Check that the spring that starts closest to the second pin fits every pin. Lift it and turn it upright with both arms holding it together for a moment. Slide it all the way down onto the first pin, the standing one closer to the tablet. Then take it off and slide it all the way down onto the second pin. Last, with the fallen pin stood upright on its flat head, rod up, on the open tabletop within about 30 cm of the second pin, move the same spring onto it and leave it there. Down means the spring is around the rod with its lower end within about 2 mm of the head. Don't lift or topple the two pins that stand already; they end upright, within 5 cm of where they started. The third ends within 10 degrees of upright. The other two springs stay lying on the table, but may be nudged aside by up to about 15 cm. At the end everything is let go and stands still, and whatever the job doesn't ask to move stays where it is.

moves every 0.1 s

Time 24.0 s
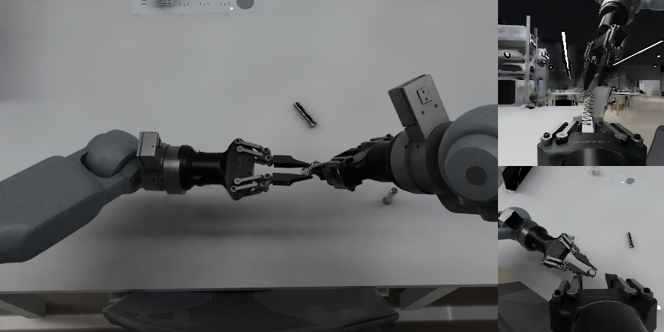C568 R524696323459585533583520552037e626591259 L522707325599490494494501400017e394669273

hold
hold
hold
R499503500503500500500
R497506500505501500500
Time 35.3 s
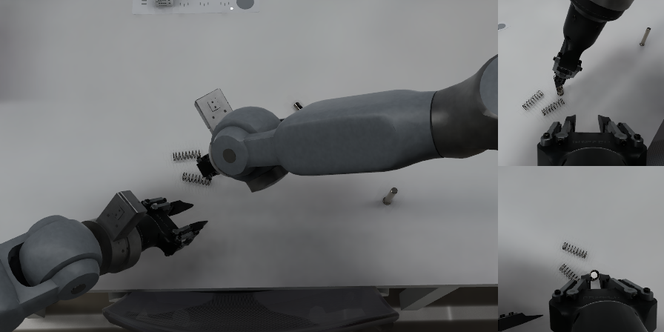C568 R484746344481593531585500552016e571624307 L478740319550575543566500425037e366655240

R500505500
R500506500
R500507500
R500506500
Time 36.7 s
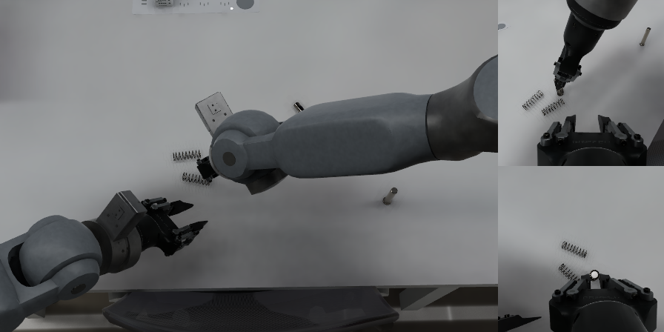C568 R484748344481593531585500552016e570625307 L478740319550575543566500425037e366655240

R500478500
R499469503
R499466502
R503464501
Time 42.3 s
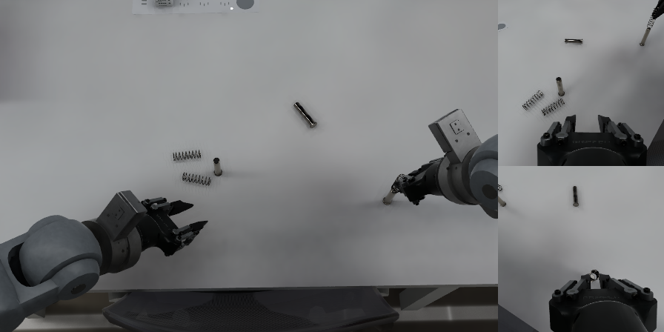C568 R561734330481593531585500552016e623597269 L478740319550575543566500425037e366655240

R500505499
R499505499
R500505499
R500504498
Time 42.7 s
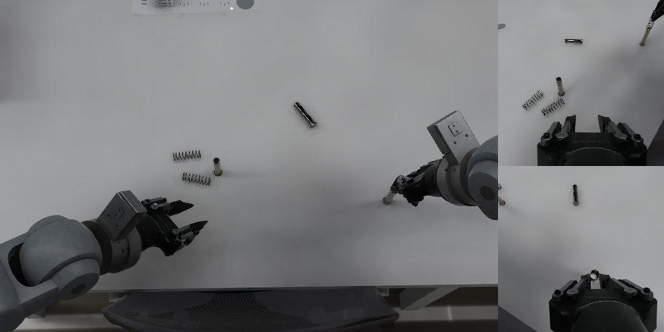C568 R561735330481593531585500552016e623597270 L478740319550575543566500425037e366655240

R500505499
R500506499
R500505499
R500503499
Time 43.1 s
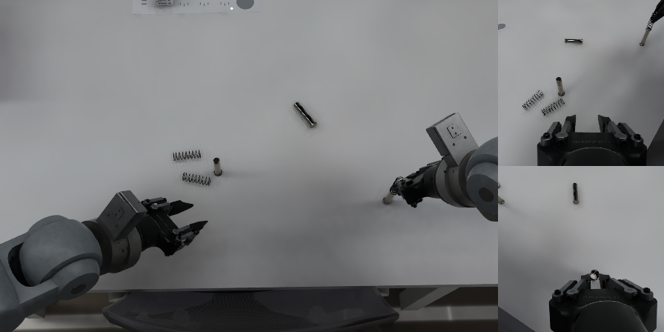C568 R561736330481593531585500552016e622598270 L478740319550575543566500425037e366655240

hold
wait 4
R500504500
R500508500
R500515499
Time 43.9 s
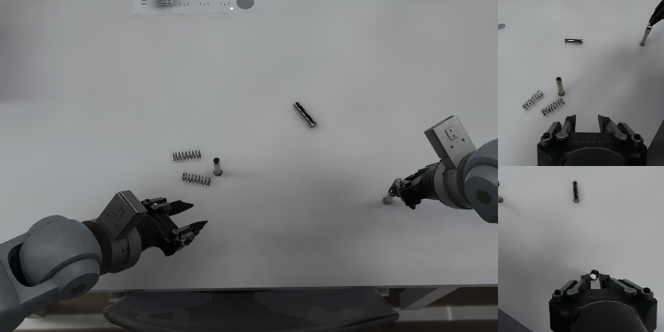C568 R561739330481593531585500552016e622599272 L478740319550575543566500425037e366655240

R500517499
R501513499
R501510500
R500510500
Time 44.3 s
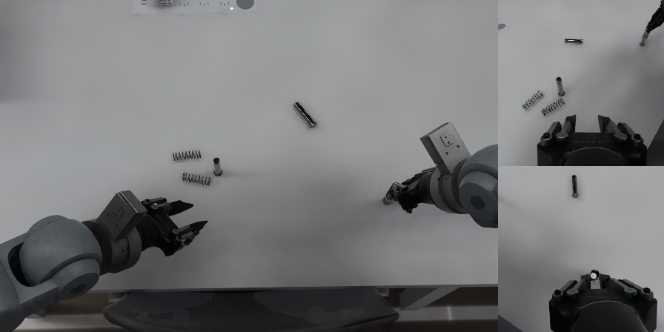C568 R561744330481593531585500552016e621602274 L478740319550575543566500425037e366655240

R500510499
R500508499
R501506500
R501506500
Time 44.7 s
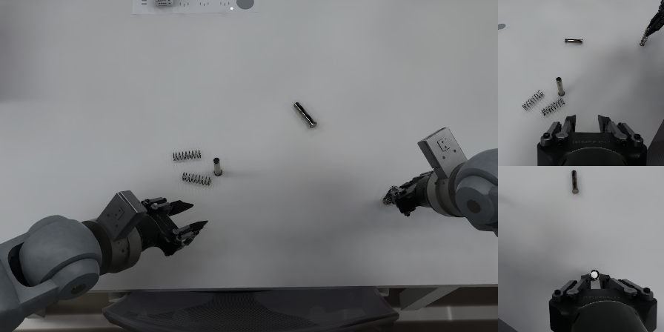C568 R561747330481593531585500552016e620604276 L478740319550575543566500425037e366655240

R500506500
R499506500
R500505500e502506499
R500503500e503505498
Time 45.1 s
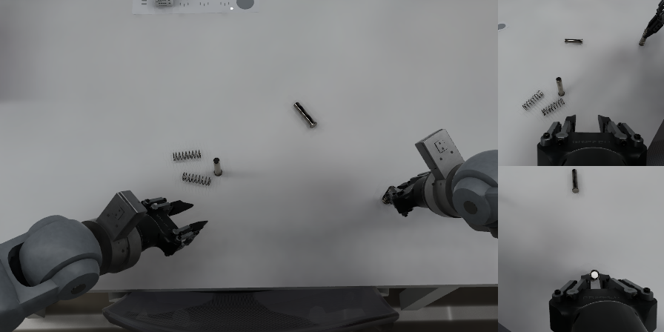C568 R560749330481593531585500552016e620606277 L478740319550575543566500425037e366655240

R502502498
R502502497
R502502497
R502502497
R502502497
R502502497
R501502497
R501499497 L504500505500502500500
R501497498 L509500510500504500500
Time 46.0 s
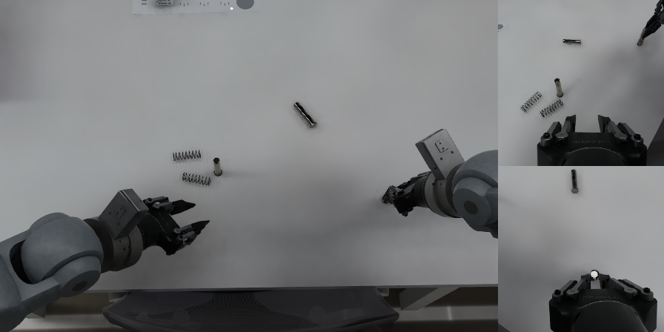C568 R560749330481593531585500552016e621606276 L479740320551575542564500423037e367656242

R501490498 L515499521501507500505
R500484500 L520500527501509500505
R499485501 L516500526501507500500e512502530
R499484501 L515501525500507500506e512498531
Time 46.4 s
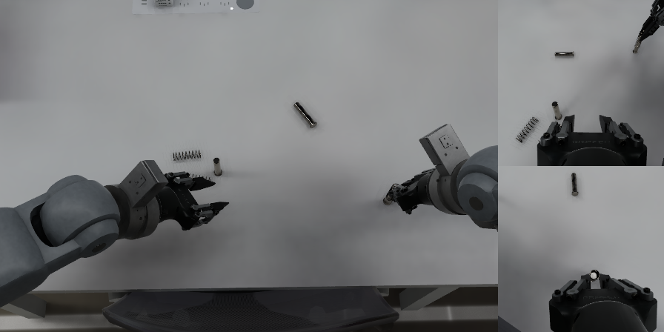C568 R561744330481593531585500552016e622603273 L487739328556574536555500416042e373659251

R499481500 L517501527500508500505
R498479501 L519500529501508499500
R498478501e508492486 L517501529500507500505
R498477500e508491485 L518502530500507500500e520496534
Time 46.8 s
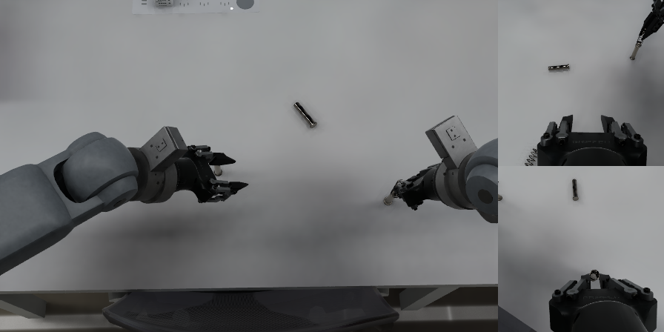C568 R561737329482594530585500552016e624600269 L497739338561573529544499410048e380661263

R497478502 L518500529501507500500e520493533
R498481502 L516502529501507500500
R499484501 L518503529500507500500
R498485500 L517502529500506500500
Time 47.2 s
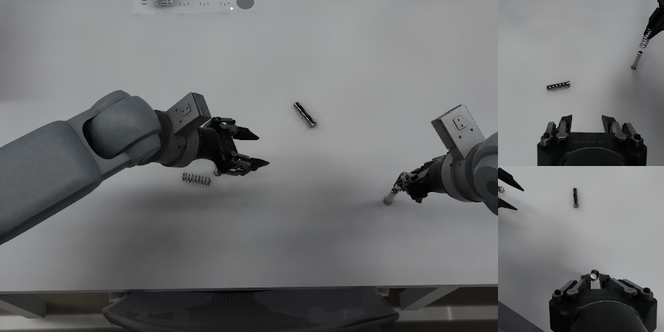C568 R561730330481593531585500552016e625597266 L506739348565573522533499406050e390659276

R498490500e496487498 L516503530501506500506
R499495500e494487502 L518504531501507500506
R500497501 L517504529500507500505e532493528
R499497501 L516506530500508500500e535493528
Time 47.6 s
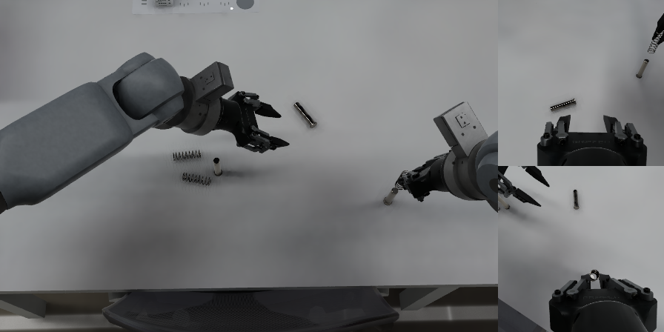C568 R561729329481593531585500552016e624594266 L514739357568572516523500403055e400658285

R498497501 L514509531501508500500
R498498500 L513509529501507500500
R498498500e494492503 L508511524500506501500
Re494491503 L505512521500505501500
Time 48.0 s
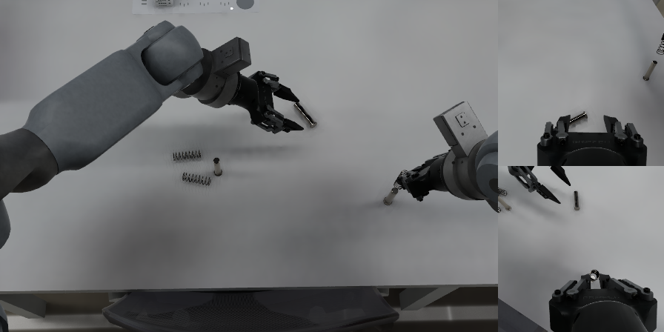C568 R561728330481593531585500552016e623593266 L523742367570571506509500400056e418657294

L503511517501504500500
L501510514501503500500
L500508511
L500505508500501501500
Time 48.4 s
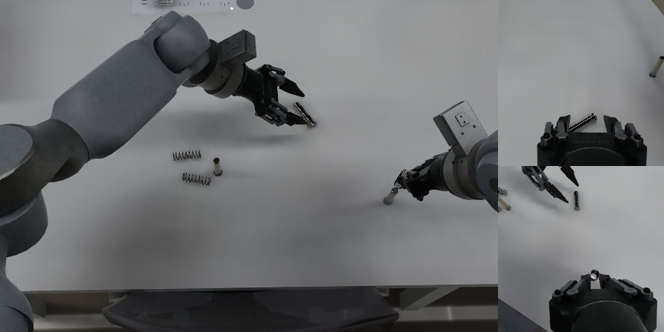C568 R561728330481593531585500552016e623592266 L525746371571570504505501400056e427658297

L500504505
L500505505500501500500
Re495494503 L500506504
Re495494503 L500507504500501501500
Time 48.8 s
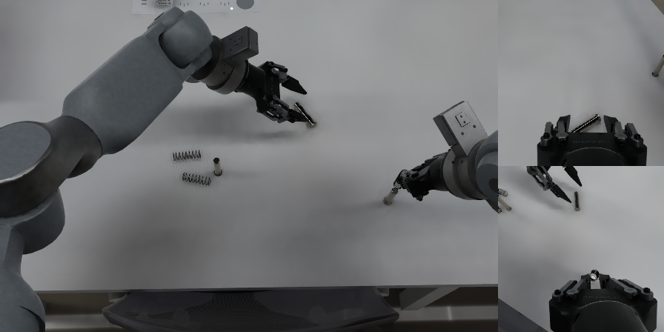C568 R561728330481593531585500552016e622591267 L525747373571570503503501400056e432658298

L500507503
L500505502
L498504501
L498503500
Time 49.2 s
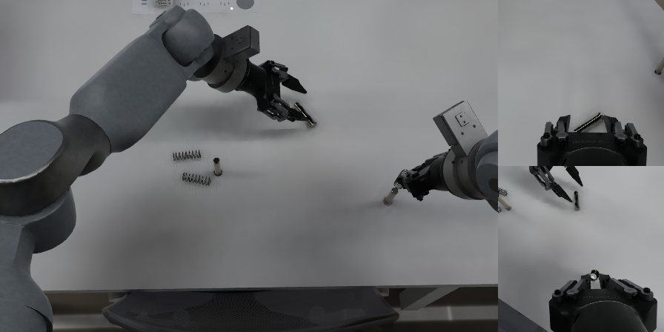C568 R561728330481593531585500552016e621591267 L526748374571571502502501400056e435659298

L499503498
L500502498
L500502498
L499502499
